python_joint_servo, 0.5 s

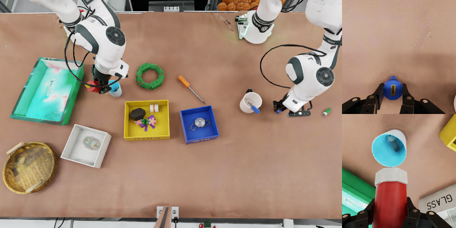R joints 15 5 22 -131 -32 119 -66, 426 -324 168, 11 -46 -88, 84 52 -17, 53. L joints -18 19 21 -138 -14 155 14, 486 582 27, 0 1 -100, 2 -100 -1, 33. Camera 860 33 1039, -32 -1 -95, 0 100 -1
right.servo_j([0.264, 0.082, 0.390, -2.285, -0.555, 2.070, -1.158])
right.gripper.move(0.053)
left.servo_j([-0.317, 0.339, 0.368, -2.414, -0.249, 2.708, 0.240])
left.gripper.move(0.033)

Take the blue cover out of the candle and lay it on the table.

right.servo_j([0.266, 0.079, 0.393, -2.288, -0.556, 2.076, -1.165])
right.gripper.move(0.013)
left.servo_j([-0.311, 0.355, 0.360, -2.400, -0.264, 2.714, 0.256])
left.gripper.move(0.000)
